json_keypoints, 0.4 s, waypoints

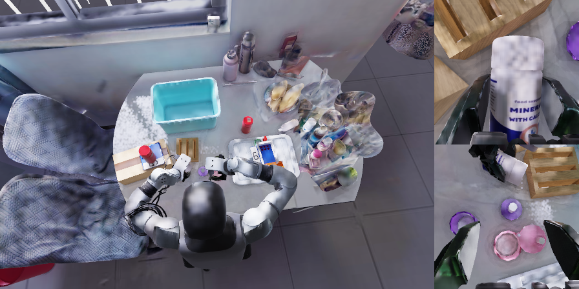R 250 -14 123, 18 60 -78, 98 -18 8, 66. L 280 117 21, 39 -22 -89, -56 -83 -4, 46. Camera -21 -20 1068, 37 -2 -93, -8 -100 -1
{"right": {"points": [228.5, -86.9, 216.1, 207.6, -6.5, 119.5, 291.7, -22.2, 126.3]}, "left": {"points": [233.5, 143.6, 128.7, 261.6, 89.5, 20.2, 298.6, 143.9, 22.7]}}

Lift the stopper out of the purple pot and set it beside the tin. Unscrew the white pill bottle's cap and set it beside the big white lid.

{"right": {"points": [228.5, -87.0, 216.0, 207.3, -6.6, 119.3, 292.0, -22.4, 126.3]}, "left": {"points": [219.5, 152.0, 143.5, 269.2, 110.4, 42.0, 280.4, 127.0, 42.7]}}
